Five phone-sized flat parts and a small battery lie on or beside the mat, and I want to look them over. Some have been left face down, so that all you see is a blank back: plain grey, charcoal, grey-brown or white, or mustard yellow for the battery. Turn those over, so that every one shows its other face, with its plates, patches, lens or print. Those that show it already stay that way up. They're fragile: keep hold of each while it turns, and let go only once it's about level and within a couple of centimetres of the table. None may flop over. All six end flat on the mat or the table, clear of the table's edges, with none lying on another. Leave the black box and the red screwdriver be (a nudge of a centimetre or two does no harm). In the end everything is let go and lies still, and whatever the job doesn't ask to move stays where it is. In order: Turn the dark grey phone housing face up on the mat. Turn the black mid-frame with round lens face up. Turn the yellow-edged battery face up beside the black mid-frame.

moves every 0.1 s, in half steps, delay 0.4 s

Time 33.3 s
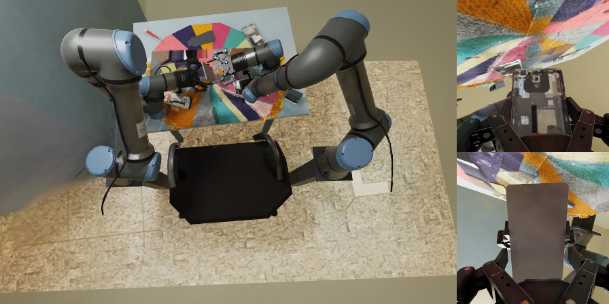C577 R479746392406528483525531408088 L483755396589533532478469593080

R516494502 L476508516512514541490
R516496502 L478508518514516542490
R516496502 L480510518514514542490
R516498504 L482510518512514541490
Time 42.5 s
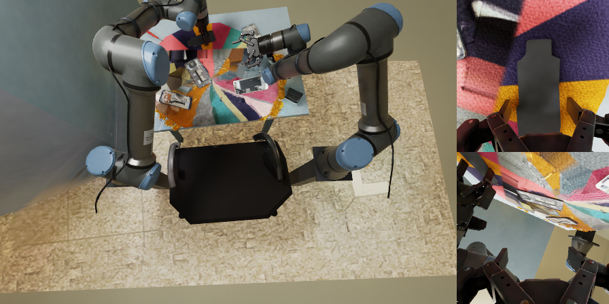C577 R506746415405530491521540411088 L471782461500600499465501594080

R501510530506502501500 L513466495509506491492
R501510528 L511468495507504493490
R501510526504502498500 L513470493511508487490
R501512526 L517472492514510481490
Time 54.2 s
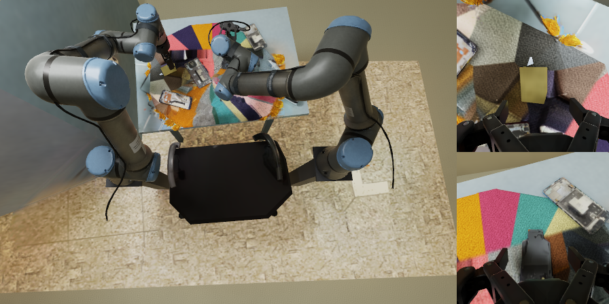C577 R506770441515582555597499475088 L429770421500600500455500589087

R492488503490502515500 L500524496500500500493
R490490503490502517500 L501524494500502500493
R485488505488502519500 L500530496500502500493
R486488503486502519500 L500532496
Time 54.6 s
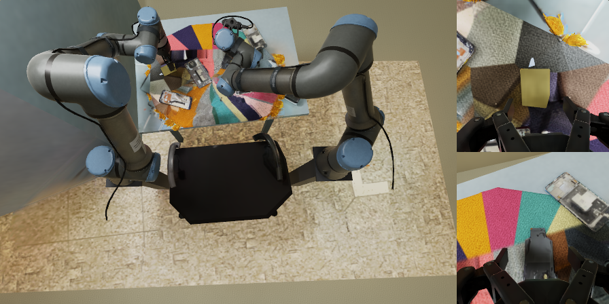C577 R505768440507587549596507474088 L429775420500600500455500589073

R485488505486502519500 L500522498
R486490503488502521500 L500510498
R483492504488502519500
R484492502488502519500
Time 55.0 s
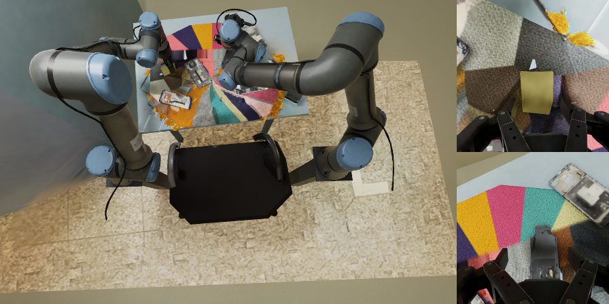C577 R503767441498590543595515472088 L429780420500600500456500590066

R483492504486502519500
R484496502486502519500
R483496504486502519500 L502500500500500500476
R484498502488502519500 L502500500500500500476
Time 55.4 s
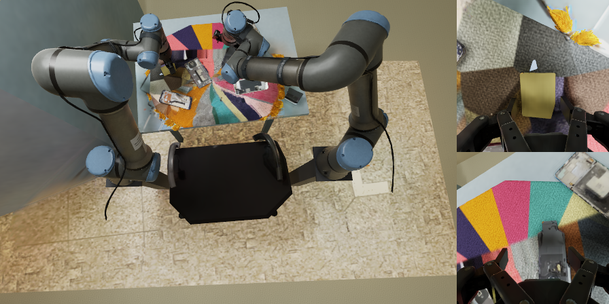C577 R500765441487593535592524470088 L429781419500600500456500590066

R483496504488502519500 L506490503500500500478
R484498502486502519500 L510478505500498500491
R483496504486502519500 L513470507500498500492
R484498502486502519500 L513468507500500500492
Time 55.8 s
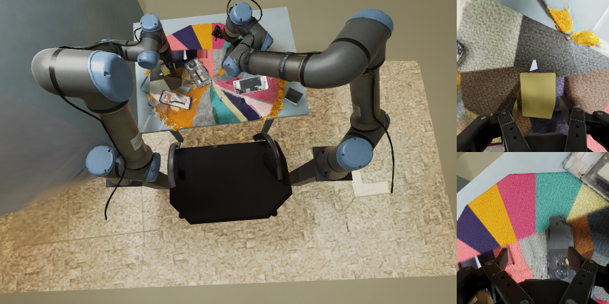C577 R497764441476593527588533466088 L429781419500600500456500590051

R483498504488502519500 L515472508
R484498502486502519500 L519474510
R483498504486502519500 L523476512
R484498502486502519500 L523476512
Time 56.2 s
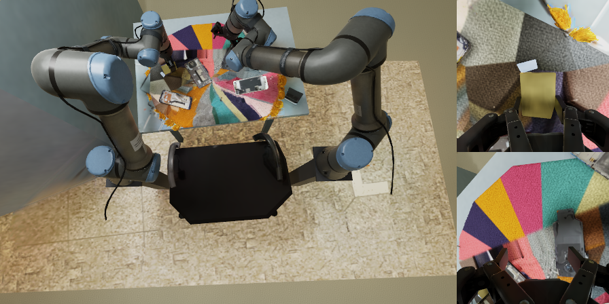C577 R494763441465592520584540462088 L431777420500600499455500590051

R483498504488502519500 L523478510507502495490
R484496502488502519500 L525480513511504489490
R483496504488502519500 L527480513516506485490
R484498502486502519500 L525480513518508484490
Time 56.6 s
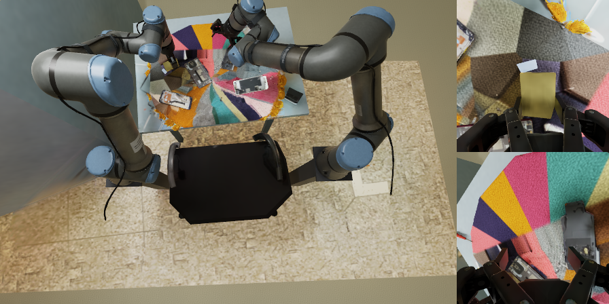C577 R491762442454588512578546458088 L435773422500600499456500590051

R483498504486502519500 L525480513520510482490
R486498503486502517500 L525480513522510482490
R486498503488502517500 L525480515522510480490
R484498502486502519500 L525480513522510480490
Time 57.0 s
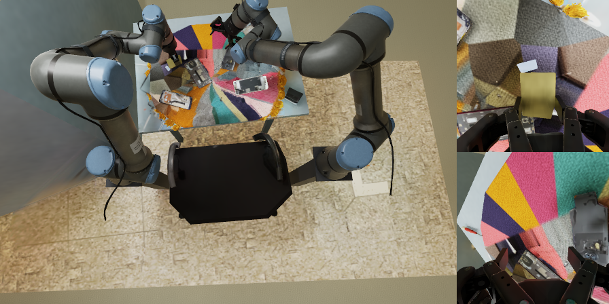C577 R488761442444583506572552453088 L440770424508599508459496591051

R483498504486502519500 L525480513520510480490
R483498504486502519500 L525482513520510482490
R484498502488502519500 L525482515522510480490
R484498502488502519500 L525482513522510480490
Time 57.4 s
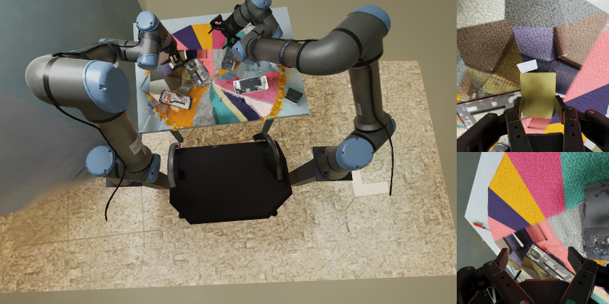C577 R485760442435576500565555448088 L444767427521596520464488593051

R484498502486502519500 L525482513520510480490
R486498503486502519500 L525484513520510482490
R486498503486502519500 L525484513520510482490
R486496503486502519500 L525484511520510482490
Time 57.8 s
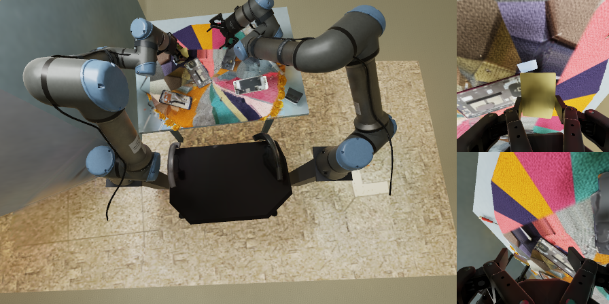C577 R482759442426567495557558442088 L449763429535588531468480593051

R484496502486502519500 L525482511520510480490
R486496503486502519500 L525484511520510480490
R486498503488502517500 L525484513522510480490
R486496503486502519500 L525482513522510482490
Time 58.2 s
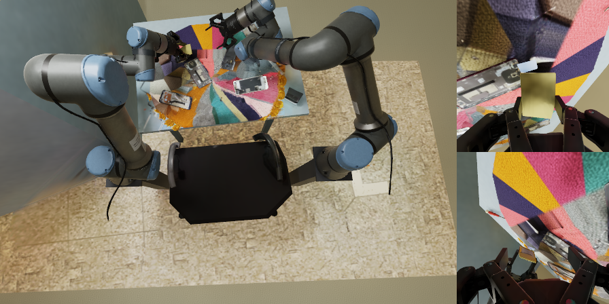C577 R479758443419557490549559437088 L454760431547579539472471591051

R484496500486500519500 L523482510520510482490
R486496501486500517500 L521482510518510482490
R488498499488502515500 L519484510518510482490
R490498499490502515500 L517484508518508484490
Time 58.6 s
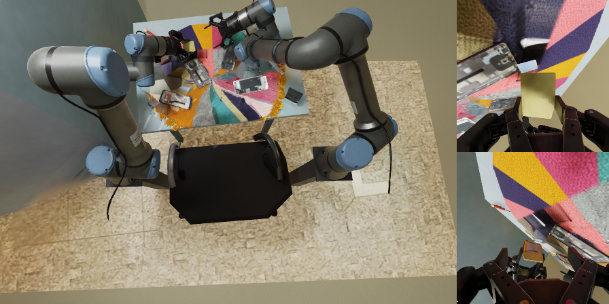C577 R476756443412546487542559431088 L459757434559566546473462589051

R492498499491502513500 L515484508515506487490
R490492501495500510500 L515480510516508485490
R490488501495500508500 L517476510518510482490
R488486499499500508500 L519476510520510480490
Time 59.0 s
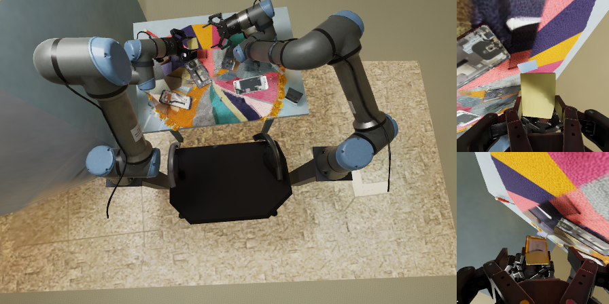C577 R474755442408535484535558426088 L463754435569553549474455585050

R486486497497500508500 L515472508520510480490
R486484497499500508500 L511470507520510480490
R486484499497500508500 L508468505520510482490
R492492497 L506482503513506489490
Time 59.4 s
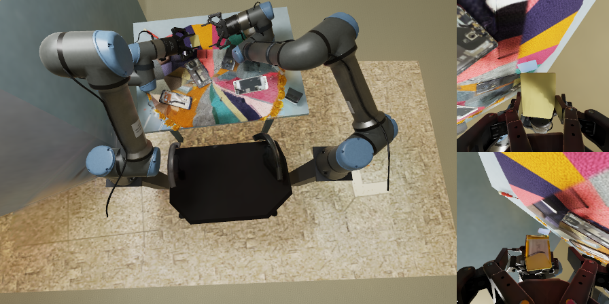C577 R472753443406529484531558425088 L467750436577539550474448581050

L502492502504502496490
R500504500
hold
hold
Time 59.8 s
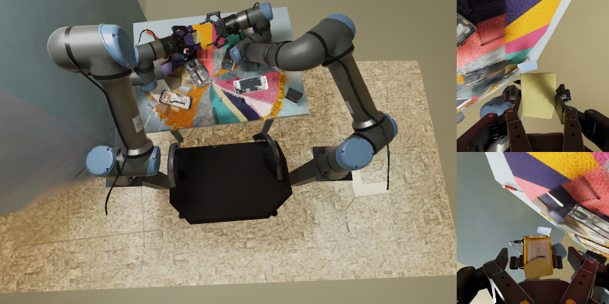C577 R470749442404525484528559424088 L469745437583525549472441576051

hold
hold
hold
hold
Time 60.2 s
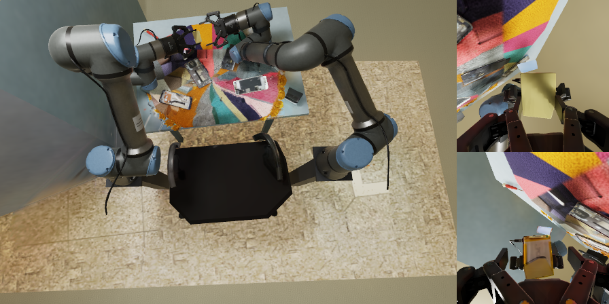C577 R470750442405525484528559424088 L469745437583525549472442576051

hold
R488504499500500502479
R478508496500500502479
R468512495500500500480
R470512495
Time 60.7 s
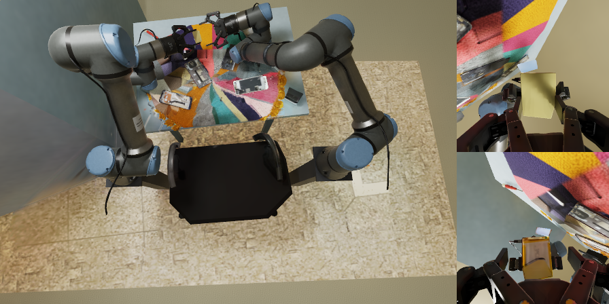C577 R470750442405525484528558424088 L469745438583525549472441576051

R470512497
R482508498
R492502499
R500500500500500502492
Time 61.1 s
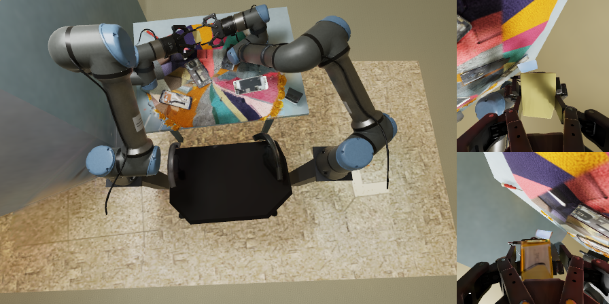C577 R465751442404524483528559424067 L469744438583525549472441576051

R500500500500500502492
R500500500500500500477
R502500500500502500484
R500498500500500500485 L498500500500500500537
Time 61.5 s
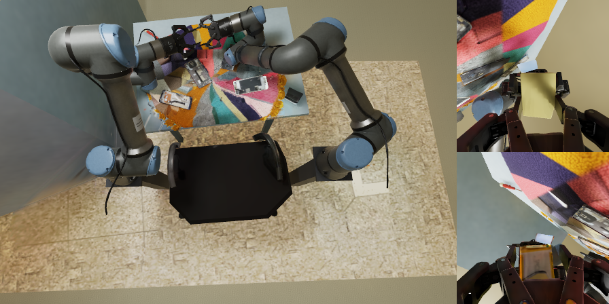C577 R463752441404524483528559424066 L469744438583525549472441576051

R498502498500500500492 L498500502502500500537
R510502501503500494492 L490498497502498500537
R521502506507502489492 L489498491500500500525
R525496509507500487490 L487500491498500500514
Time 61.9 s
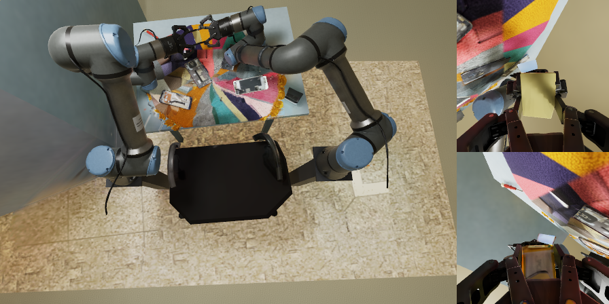C577 R463752442404524484527559424051 L469745437584525549472442576051

R525498513512500477490 L487498493
R525502513517502468490 L487498491
R525504515522502460490 L485498490
R521508514520502460490 L487500491
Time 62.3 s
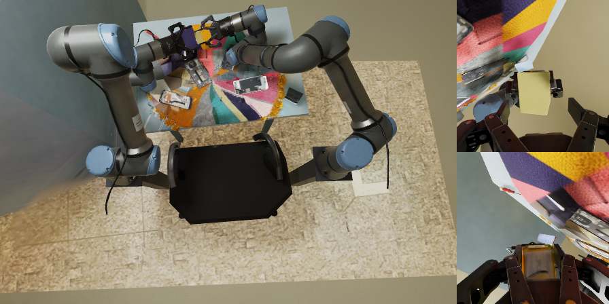C577 R466753442406530485531559425051 L467744437583525550472441576087

R520510516520502462490 L487500491
R521510514522502462490 L487500489
R518512516522502462490 L485500490
R518512516520502460490 L485500490
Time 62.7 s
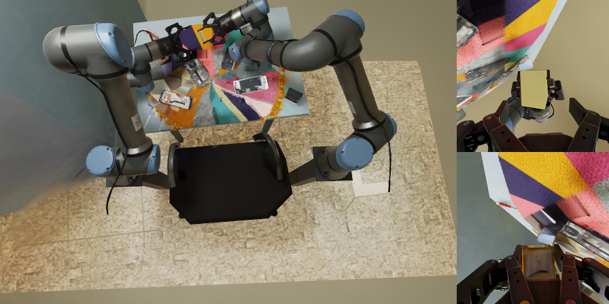C577 R470755445415553491544558432051 L464744435583525550472441576087

R518514516520502460490 L485500490
R517512516522502460490 L487500491
R514514518522502460490 L487500491
R514512518522502462490 L487500491
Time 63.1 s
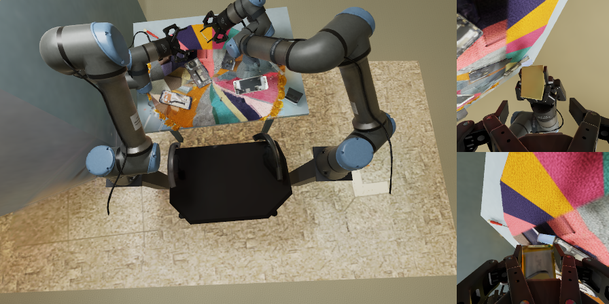C577 R475759448432573500557554438051 L462744434583525550472441576087

R512512517520502462490 L485500488500498500500
R513514515520502462490 L485502490
R510516517520502460490 L485500490
R513520515522502460490 L485500490
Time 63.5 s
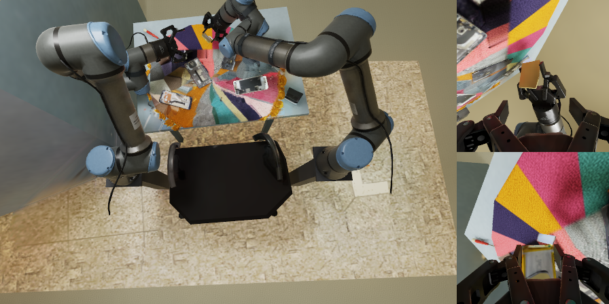C577 R478762450453588512570545444051 L459743432583525550472441576087

R511522515522502460490 L487500489
R511522513520502460490 L487502491
R509524513520502460490 L487502491
R509524513520502462490 L485502490
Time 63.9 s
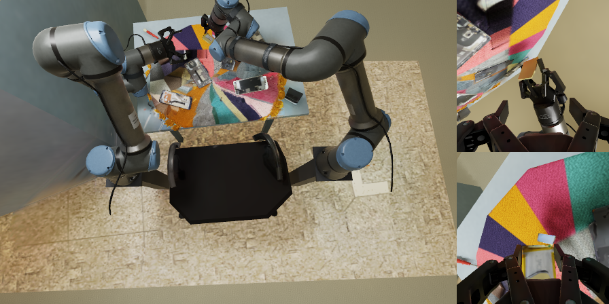C577 R481765453477594524579532449051 L456743431583525550471441576087

R509524511520502462490 L485502490
R507524511520502460490 L485502490
R505528509517502470490 L485502488
R503530508512502477490 L485502488
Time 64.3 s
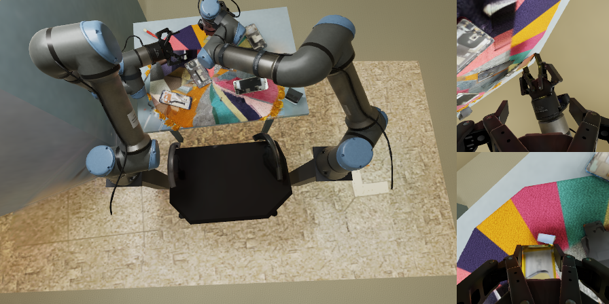C577 R483770456502593537585517451051 L454743429583525550471441576087

R503532506508502485490 L485502488
R501532506508502483490 L483502490
R502524504507500489490 L487502491
R498512502505500494490 L489502493
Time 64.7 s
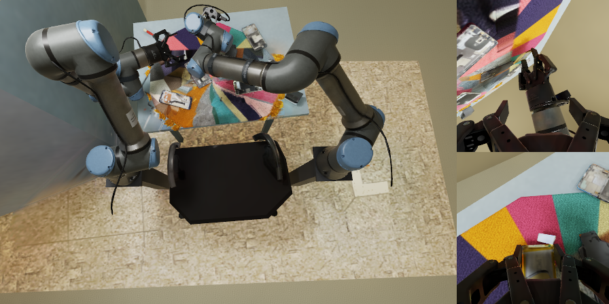C577 R485774457521586547587505451051 L451744427583525550471441576087

L491502491
L487502491
L485502490
R498494502500500502516 L485502490
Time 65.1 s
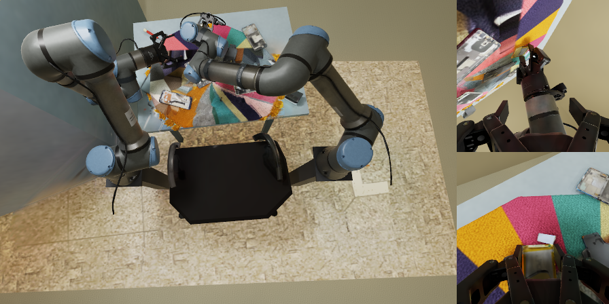C577 R485779458529582550587500451051 L449744426583525550471441576087

R498488500500500502516 L487502491
R500478500500500500537 L493494493
R500468502500500500527 L496486496
R500462502500500500521 L500480498
